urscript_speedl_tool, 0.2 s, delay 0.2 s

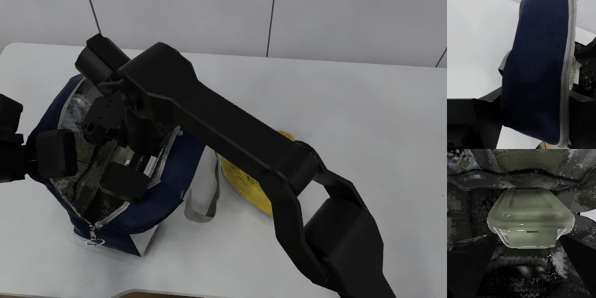R -128 545 367, -21 95 22, 33 -15 93, 82. L -257 512 343, 36 75 56, 93 -36 -12, 47. Camera 673, 0 82 57, 100 0 0

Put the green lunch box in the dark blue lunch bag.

speedl(in_tool([0.007, -0.003, 0.015, 0.01, -0.06, -0.01]), a=5) # right
rq_move(129) # right
speedl(in_tool([-0.002, -0.001, 0.000, 0.00, 0.00, 0.00]), a=5) # left
rq_move(137) # left
